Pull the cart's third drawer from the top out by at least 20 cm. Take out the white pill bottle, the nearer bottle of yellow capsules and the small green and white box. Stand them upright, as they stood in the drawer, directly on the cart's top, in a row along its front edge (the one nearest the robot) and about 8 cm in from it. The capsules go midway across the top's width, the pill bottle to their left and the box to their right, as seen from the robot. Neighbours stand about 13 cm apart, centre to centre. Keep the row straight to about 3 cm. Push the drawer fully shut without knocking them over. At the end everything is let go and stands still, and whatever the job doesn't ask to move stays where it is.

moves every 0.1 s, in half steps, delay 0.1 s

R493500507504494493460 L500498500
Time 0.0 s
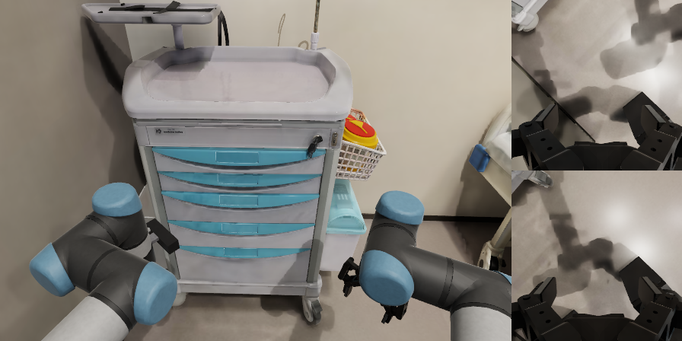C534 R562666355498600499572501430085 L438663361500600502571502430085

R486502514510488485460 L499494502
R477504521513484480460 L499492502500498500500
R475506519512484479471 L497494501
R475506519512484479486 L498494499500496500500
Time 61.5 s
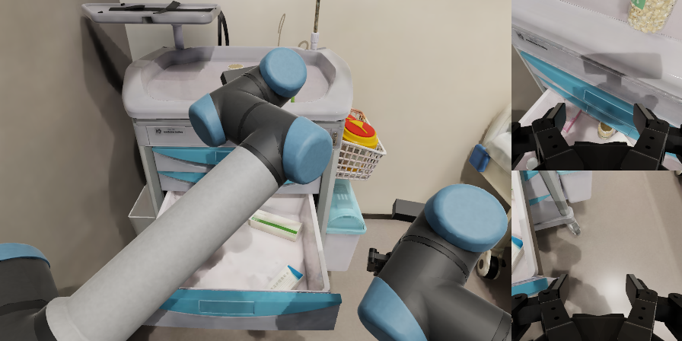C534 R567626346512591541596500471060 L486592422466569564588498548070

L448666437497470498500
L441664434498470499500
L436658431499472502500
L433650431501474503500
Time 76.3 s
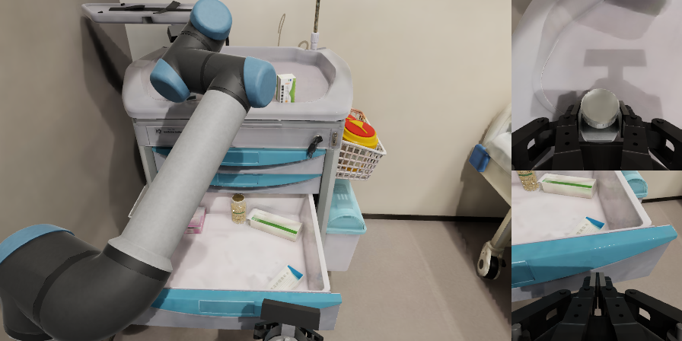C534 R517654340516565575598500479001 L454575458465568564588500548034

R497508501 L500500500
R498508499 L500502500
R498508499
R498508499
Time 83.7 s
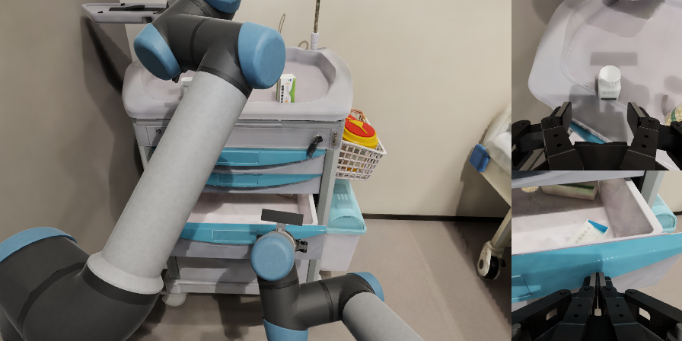C534 R519656399516565574598500479001 L460560438465568564588500548058

R502496537
R501496534
R501496534
R501496534
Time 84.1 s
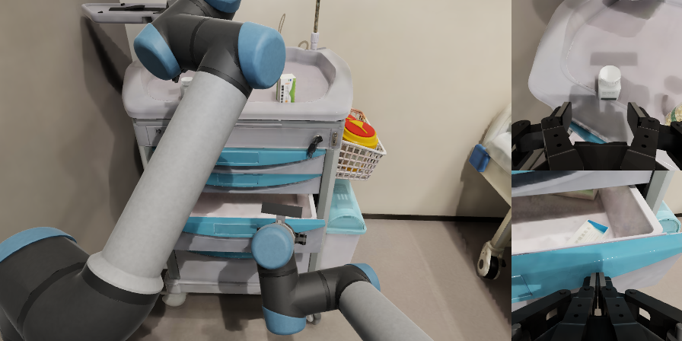C534 R519656405516565574598500479001 L460560438465568564588500548058

R502496537
R500496536
R501496534
R501496534
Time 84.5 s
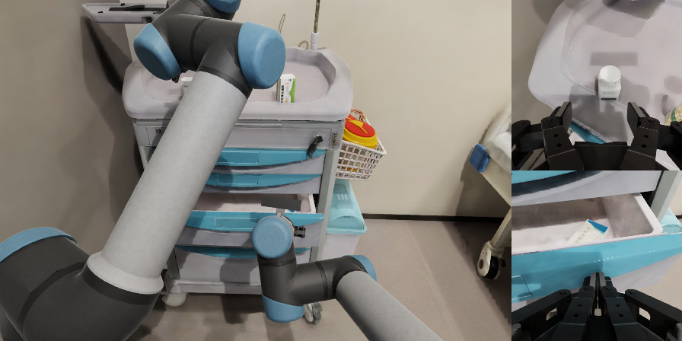C534 R519656411516565574598500479001 L460560438465568564588500548058

R501496534
R502496537
R502496537
R502496537
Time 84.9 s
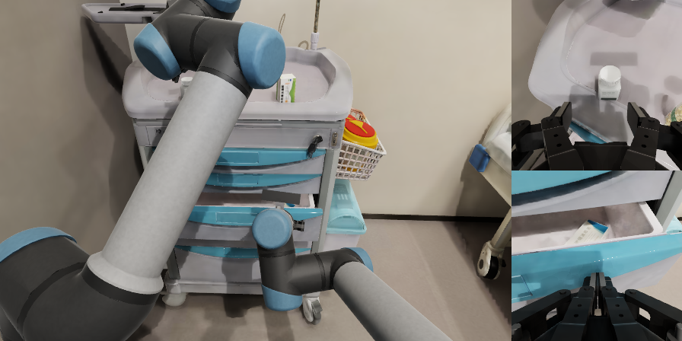C534 R519656416516565574598500479001 L460560438465568564588500548058

R501496534
R502496523
R500496522
R500496522
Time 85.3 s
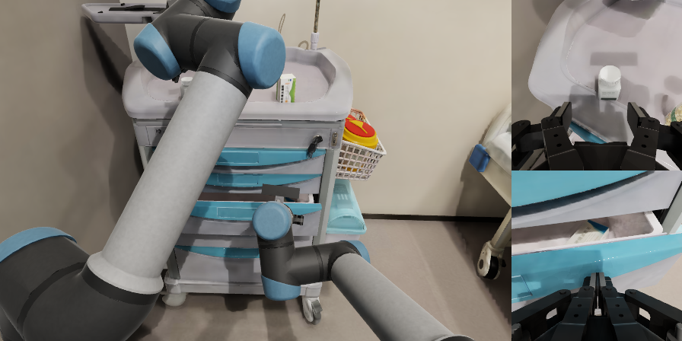C534 R519656421516565574598500479001 L460560438465568564588500548058

R501496524
R502496523
R500496522
R500496522
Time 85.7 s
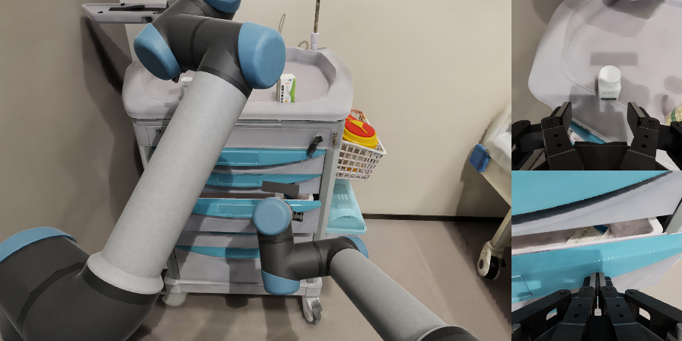C534 R520656425516565574598500479001 L460560438465568564588500548058

R501496517
R501496517
R502496516
R501496517
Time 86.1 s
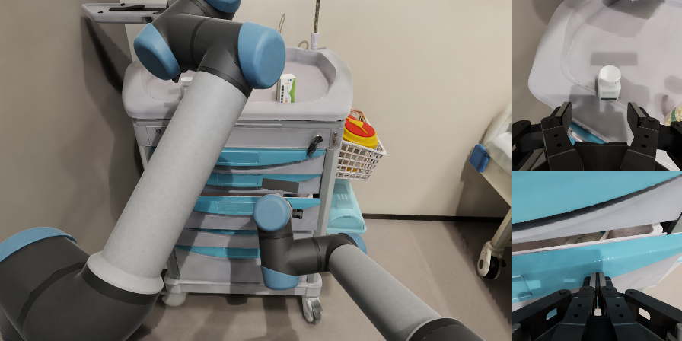C534 R520656427516565574598500479001 L460560438465568564588500548058

R500496514
R501496513
R501496510
R501496510
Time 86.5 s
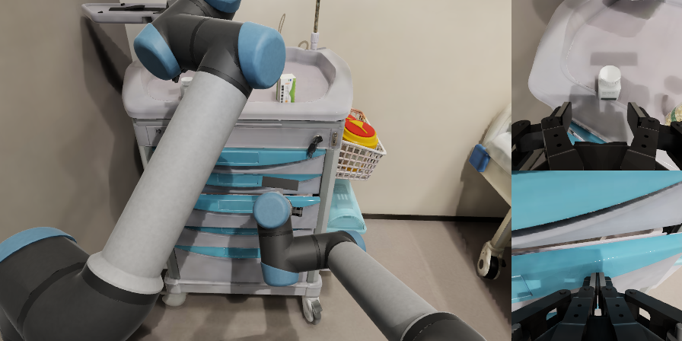C534 R520656429516565574598500479001 L460560438465568564588500548058

R501496510
R501496510
R501496510
R501496510
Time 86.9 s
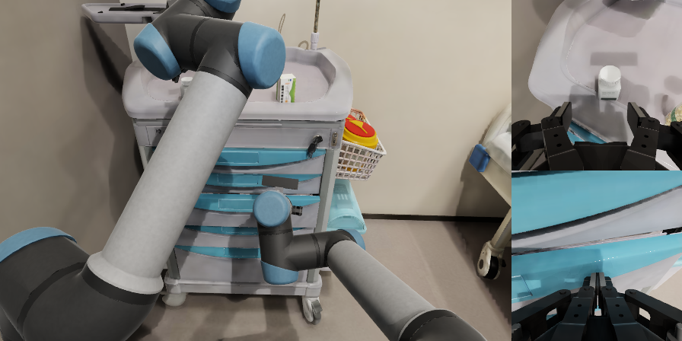C534 R520656430516565574598500479001 L460560438465568564588500548058

R501496510
R501496510
R501496510
R501496510
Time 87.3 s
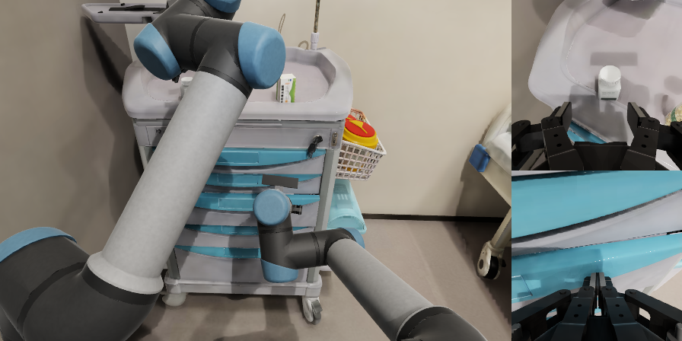C534 R520656431516565574598500479001 L460560438465568564588500548058

R501496510
R502496508
R500496507
R500496507
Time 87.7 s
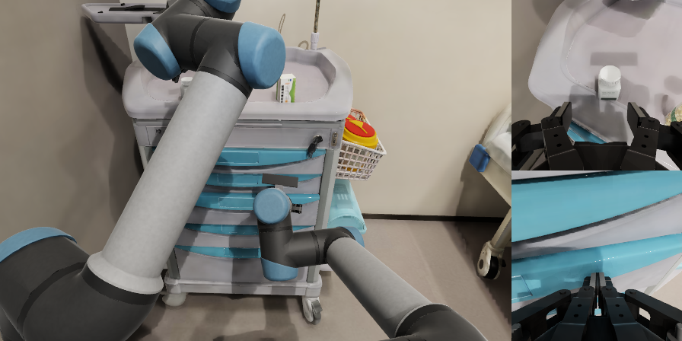C534 R520656432516565574598500479001 L460560438465568564588500548058

R500496507
R501496506
R501496503
R501496503
R501496503
R501496503
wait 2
R499498504
R501498506
R499498504
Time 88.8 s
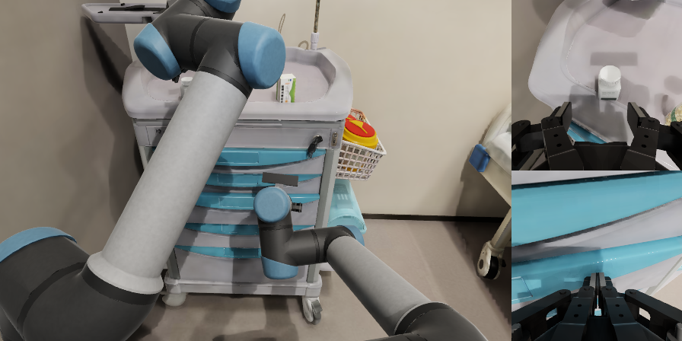C534 R520656433516565574598500479001 L460560438465568564588500548058

R499498504
R499498504
R500500507
R501500506
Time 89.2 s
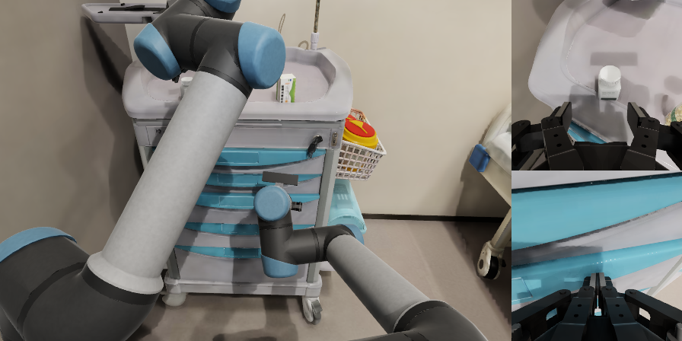C534 R520656434516565574598500479001 L460560438465568564588500548058

R499498504
R499498504
R501500506
R499500504
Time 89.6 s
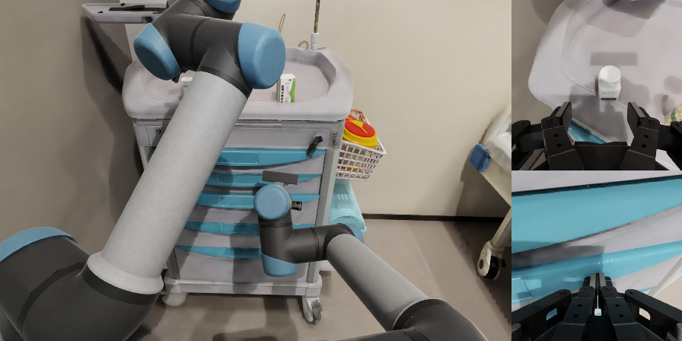C534 R520656435516565574598500480001 L460560438465568564588500548058

hold
R501500503
hold
hold
hold
R501500503
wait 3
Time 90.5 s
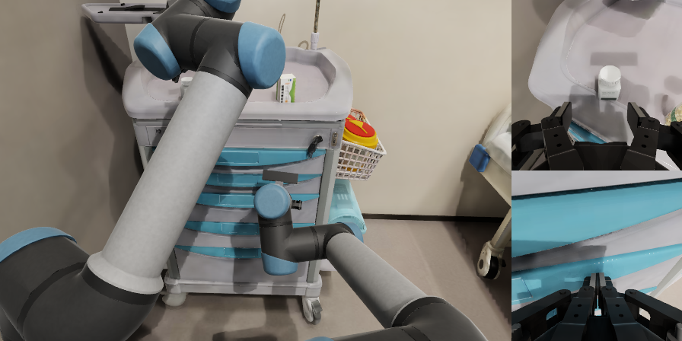C534 R520656436516565575598500479001 L460560438465568564588500548058

R499500502
hold
R501500503
hold
hold
R499500502
hold
R501500503
hold
hold
R499500502
hold
R501500503
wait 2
R499500502
hold
R500500500
hold
R501500498
R501500496
R502498494
R501498496
R501492488
R501486481
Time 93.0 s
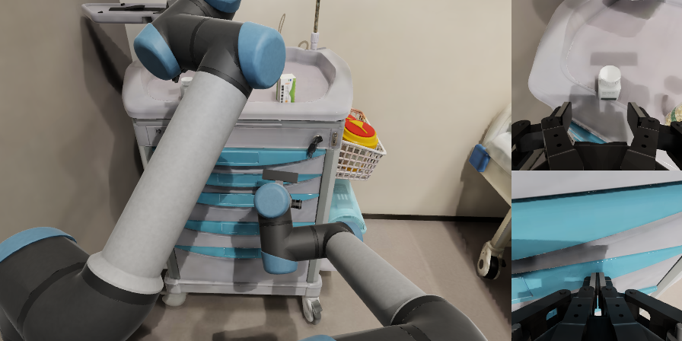C534 R520656436516565574598500480001 L460560438465568564588500548058

R501472462
R502464451
R500454438
R499452432
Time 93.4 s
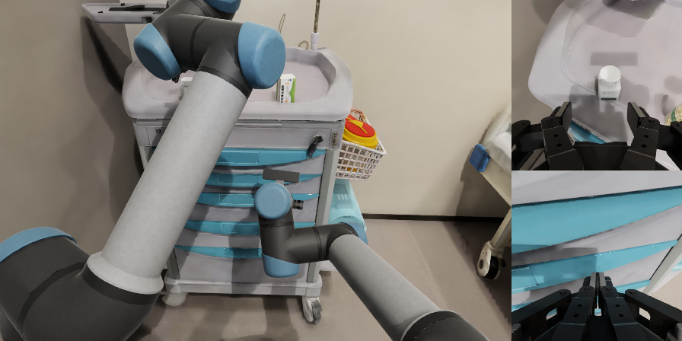C534 R520651430515565574598500480001 L460560438465568564588500548058

R498458441
R499468454
R499484476
R500494486
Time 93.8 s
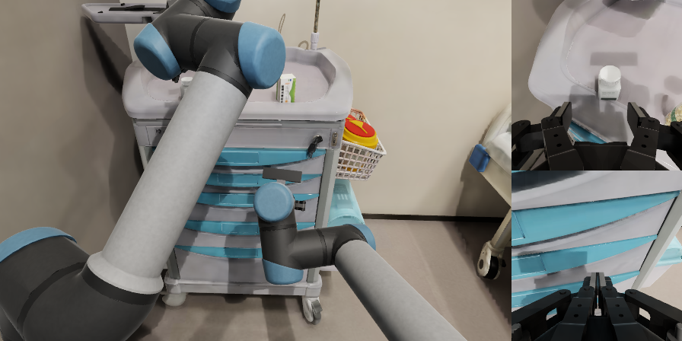C534 R520644421515565575598500480001 L460560438465568564588500548058

R502500494
R502500494
hold
hold
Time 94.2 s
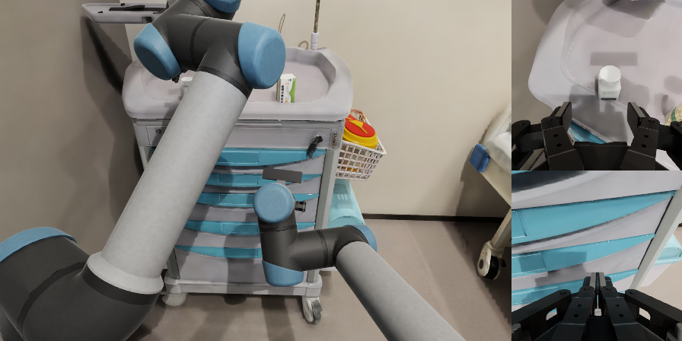C534 R520644420516565575598500480001 L460560438465568564588500548058

hold
hold
R500500500500500500540
R500500500500500500540
R500500500500500500540
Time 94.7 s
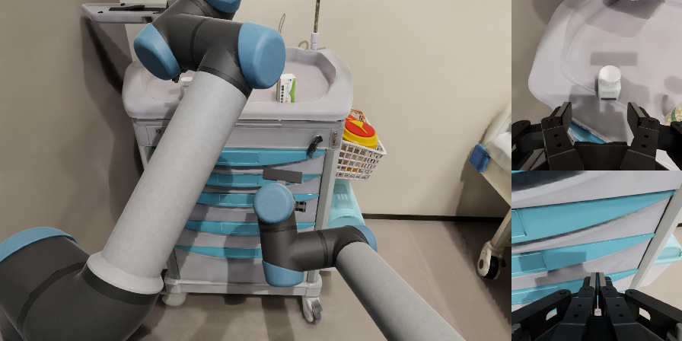C534 R520644420516565575598500480007 L460560438465568564588500548058

R500500500500500500540
R500500500500500500534
R500500500500500500521
R500500500500500500509
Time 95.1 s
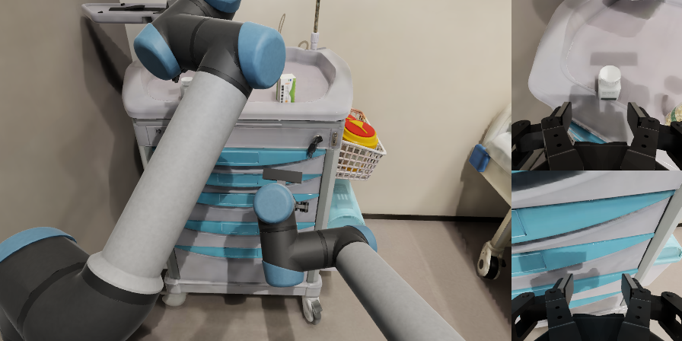C534 R520644420516565575598500480055 L460560438465568564588500548058

hold
hold
hold
hold
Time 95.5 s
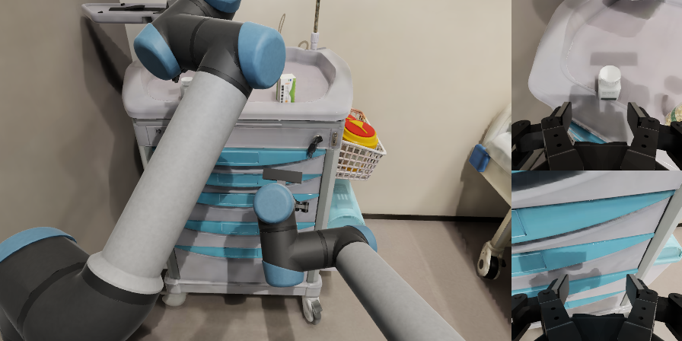C534 R520644420516565575598500480060 L460560438465568564588500548058

hold
hold
hold
hold
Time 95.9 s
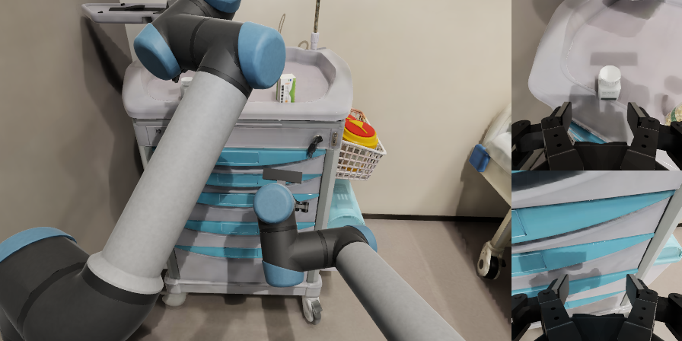C534 R520644420516565575598500480060 L460560438465568564588500548058

hold
hold
hold
hold
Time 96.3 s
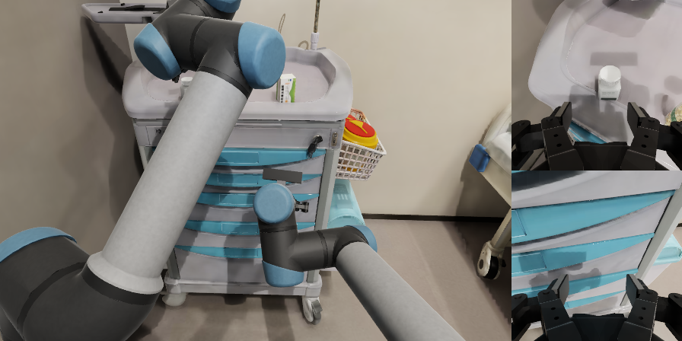C534 R520644420516565575598500480060 L460560438465568564588500548058

done
